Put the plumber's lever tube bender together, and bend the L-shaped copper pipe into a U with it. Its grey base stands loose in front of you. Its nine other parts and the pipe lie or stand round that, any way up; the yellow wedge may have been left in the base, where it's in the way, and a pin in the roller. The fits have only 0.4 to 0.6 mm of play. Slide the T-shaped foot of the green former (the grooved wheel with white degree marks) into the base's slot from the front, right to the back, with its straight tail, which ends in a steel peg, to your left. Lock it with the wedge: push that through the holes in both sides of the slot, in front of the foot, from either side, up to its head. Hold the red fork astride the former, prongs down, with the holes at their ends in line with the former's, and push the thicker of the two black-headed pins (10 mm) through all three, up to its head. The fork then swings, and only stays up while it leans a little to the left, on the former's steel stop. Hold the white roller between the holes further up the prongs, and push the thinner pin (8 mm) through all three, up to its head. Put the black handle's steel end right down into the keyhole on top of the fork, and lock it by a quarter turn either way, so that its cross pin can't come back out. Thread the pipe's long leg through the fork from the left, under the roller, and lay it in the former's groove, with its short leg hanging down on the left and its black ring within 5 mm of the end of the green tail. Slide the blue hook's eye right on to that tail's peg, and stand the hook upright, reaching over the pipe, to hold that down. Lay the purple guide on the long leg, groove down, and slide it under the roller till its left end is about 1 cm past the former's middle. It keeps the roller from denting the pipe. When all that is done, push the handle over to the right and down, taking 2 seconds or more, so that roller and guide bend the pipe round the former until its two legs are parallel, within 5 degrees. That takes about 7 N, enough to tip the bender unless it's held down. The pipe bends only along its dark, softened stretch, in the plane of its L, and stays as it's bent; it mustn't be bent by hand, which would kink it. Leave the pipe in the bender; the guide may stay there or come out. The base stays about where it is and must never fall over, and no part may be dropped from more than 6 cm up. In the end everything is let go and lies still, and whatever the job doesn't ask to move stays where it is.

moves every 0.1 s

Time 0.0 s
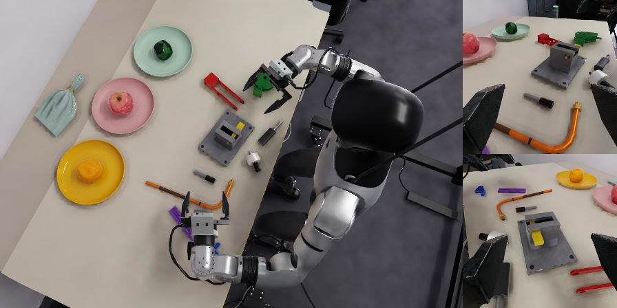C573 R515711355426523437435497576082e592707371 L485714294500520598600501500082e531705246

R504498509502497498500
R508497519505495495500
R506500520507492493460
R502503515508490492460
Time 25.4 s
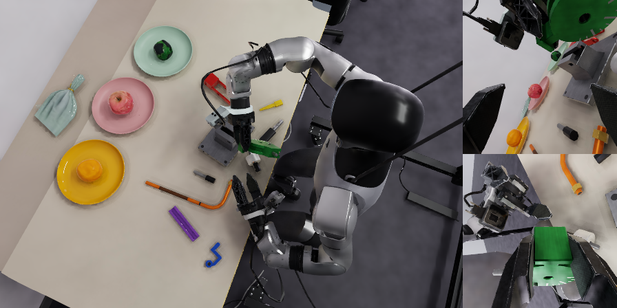C573 R508714321507559420465577554030e540673367 L508718307466487593543586528082e562715253

R493492485491503499490 L518496504502504505500
R494492487491503499490 L515497503502504504500
R494493487491503499490 L514497502502503503500
R495492487491502499490 L515498502502503502500
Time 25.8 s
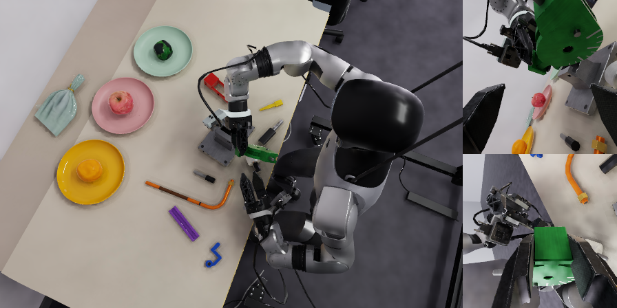C573 R506713318505555417468580551030e539675365 L512717308470484594539588527082e563716254

R495492488492502500490 L513498502502503502500
R496492489492502500490e498509496 L513498503502503502500
R496492487492501500490e498510496 L512498503502502502500
R496493489493501500490 L512498503502502501500
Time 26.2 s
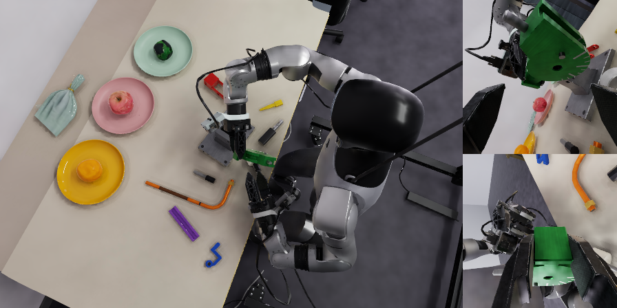C573 R505713315503551414470583547030e538677364 L515716308473482595536589528082e565716255

R496494492495501500490 L510498502
R498494494496501500490 L507499502
R500495495496500500490 L505500502e501497496
R500494494496500500490 L504500501e501498496
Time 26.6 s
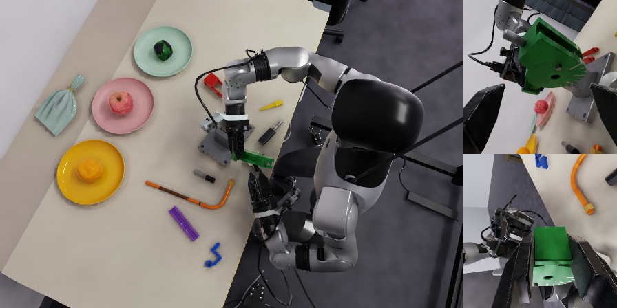C573 R503713315502551414470582548030e538677364 L516716308474481595535589528082e565715255

R501494494495499500490 L504501502
R501493494495499500490 L503500502
R501495495496499500490 L503500502
R500497497 L502500501
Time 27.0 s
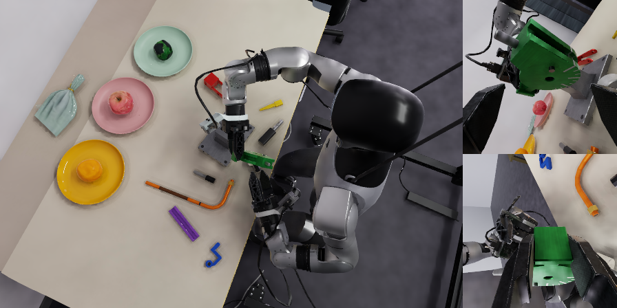C573 R504712314502549413470584546030e538677364 L517716308475481595536589528082e566715254

R500497497
R500498498
hold
hold
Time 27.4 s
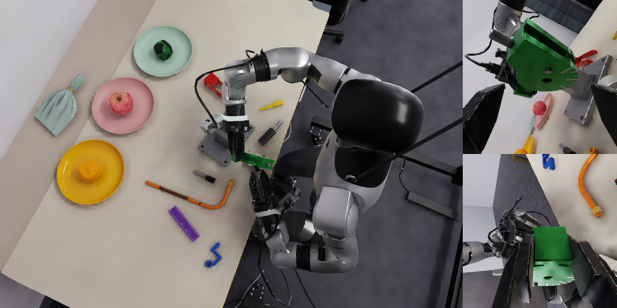C573 R504711314503547412470584544030e538677364 L517716309474480595536589528082e566715254

hold
L497499508
L495498515
L495498514
L496498513
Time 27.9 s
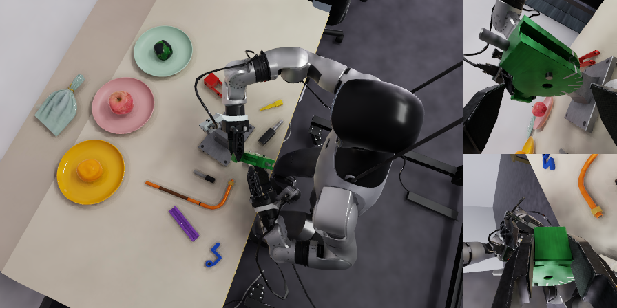C573 R504711314503547412470584544030e538677364 L516715312474480594537588529082e565716256

L497498512
L497498512
L498498510
L499499508
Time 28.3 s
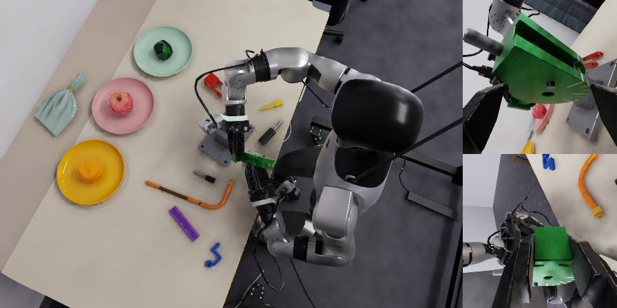C573 R504711314503547412470584544030e538677363 L515715315473480594537588529082e564717258

L499499508
L499499509
L499498510
L500499507
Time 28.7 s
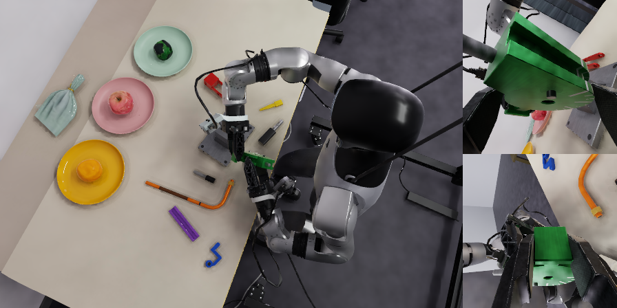C573 R504711314503547412470584544030e538677363 L514714318473481594537588529082e564718259

L500499504
L501500503
L501500502
L501500502
L501499502
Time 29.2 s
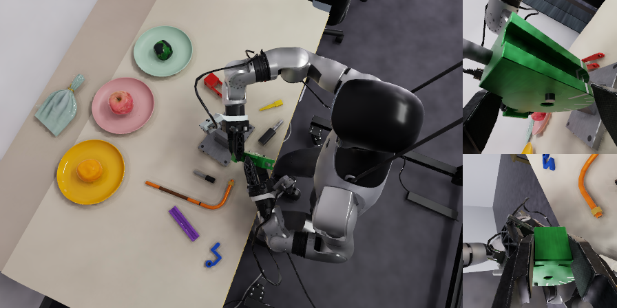C573 R504711314503547412470584544030e538677363 L514714318474481595537588528082e564718259

hold
hold
hold
hold
hold
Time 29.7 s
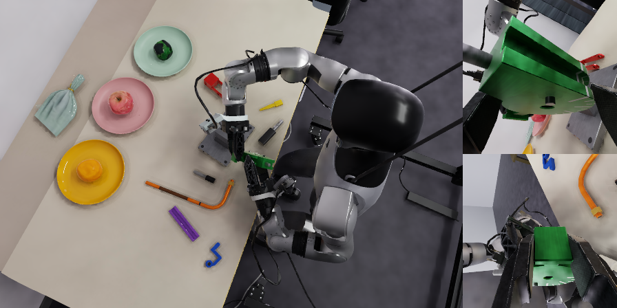C573 R504711314503547412470584544030e538677363 L514714319474481595537589528082e564718259

L499500500500501501460
L499500500500501501460
L500501500500500500460
L501501500500500500460
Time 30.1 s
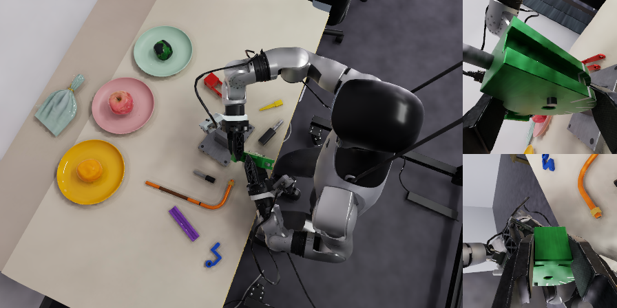C573 R503711314502547412470584545030e538677363 L514714319475480595537589528071e563718259

L501501500500500500460
hold
hold
hold
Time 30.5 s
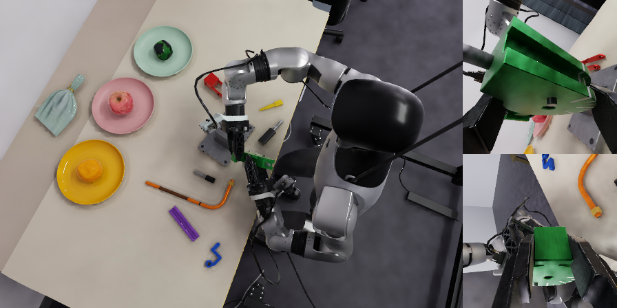C573 R504711314503547412470584545030e538677363 L514714319474480595536589528071e563718260

hold
R500500500500500500515
R500500500500500500515
R500500500500500500512
L499496499
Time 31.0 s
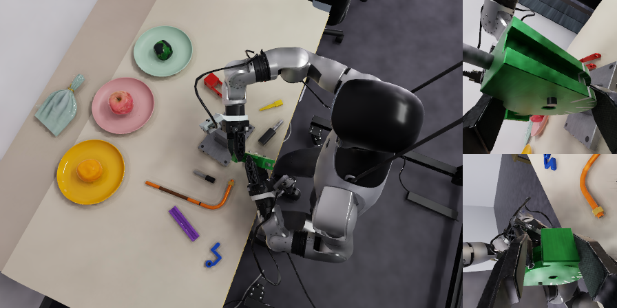C573 R504711314503547412470585544043e538677363 L515715319475482595537589526071e564718259

L499496499
L499496499
L499496499
R500499507 L499497499
R499495514 L499498500
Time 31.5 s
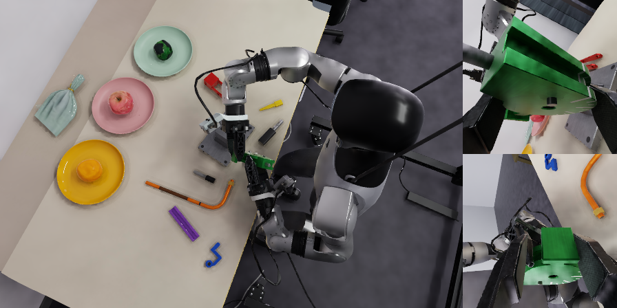C573 R504710314503546411469585543043e538677364 L514715319475481595537589528071e564718259

R500492523
R500491528
R505492532
R510494533
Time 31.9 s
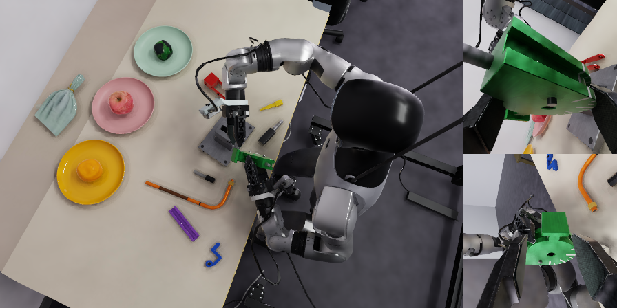C573 R504705323502545411469585542043e540673367 L514714319474480595537589528071e564718259

R519497534501501499538 L503502492501499496490
R526500531501500499538 L506504483502498492490
R522502520501499499524 L506502484503498492490
R524502517500498499505 L507501478505497490490
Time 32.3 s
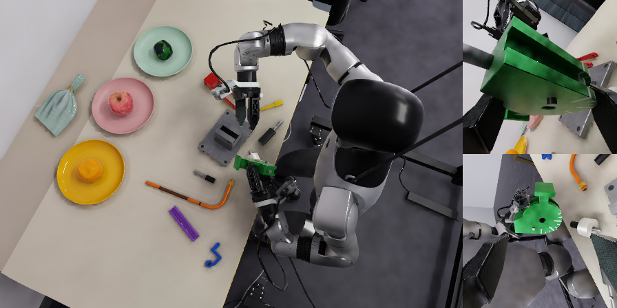C573 R511704333502546411469585544080e548671375 L516716314471482594543585530071e567716256

R527501521 L509502471506496486490
R523502520 L508502474505497488490
R521503515 L507501473507496487490
R521503516 L510502469508495485490
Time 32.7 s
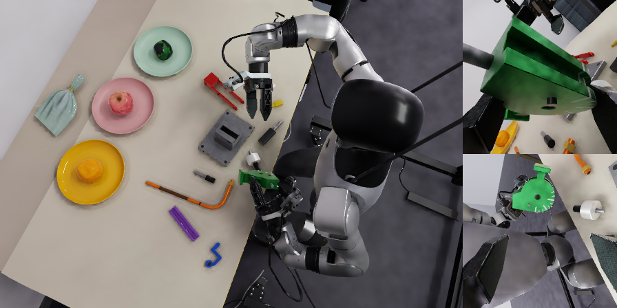C573 R519703339502545411469585542080e554670380 L519717305464482591555575536071e571711251

R515504514 L508503475505496488490
R508505507 L505500482506497487490
R502505503 L504498484507497484490
R501505503 L502498488507498479490
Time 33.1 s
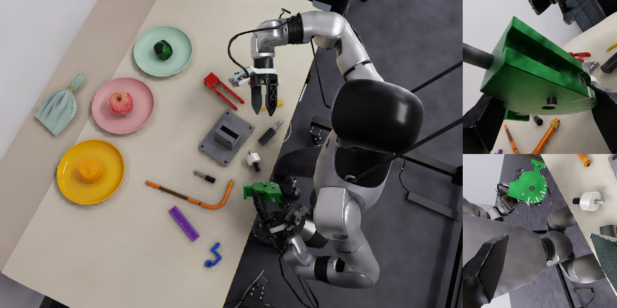C573 R521702341502545411468585542080e557669381 L521718298457484589566561543071e574705246

R501505503e500496500 L498496496508499479490
R501505502e500496500 L496493503508500479490
R501502502 L496494504508500478490
L496494505508500478490
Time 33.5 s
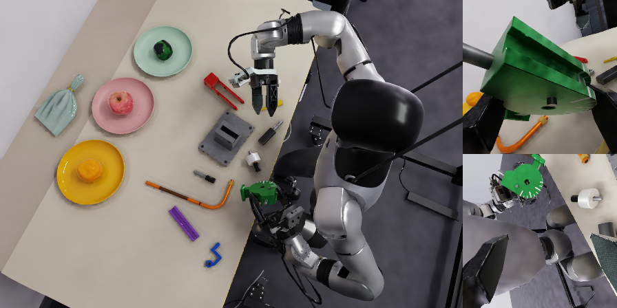C573 R522704342503546411469585543080e557668381 L519716298452488587579538549071e573700241

L496493505508500479490
L497494505507500479490
L497493506507501479490
L497493506508501479490
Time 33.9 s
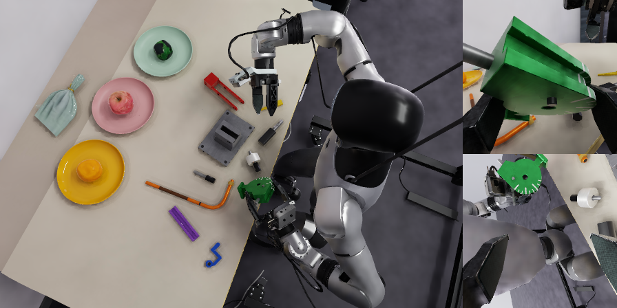C573 R522704342503546411470585543080e557668381 L518715299449492586584515552071e571696237

L497493506508502479490
L498493506508502479490
L498492506507501480490
L498492506507501480490
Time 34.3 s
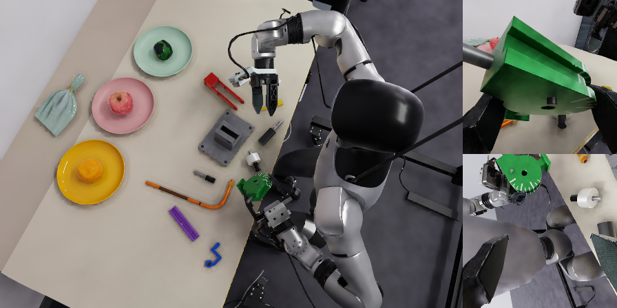C573 R522704342503546411470585543080e557668381 L516713301448499585584484552071e567692234

L497492505508501480490
L497492508507501480490
L496493511506500480490
L495496523503499481490
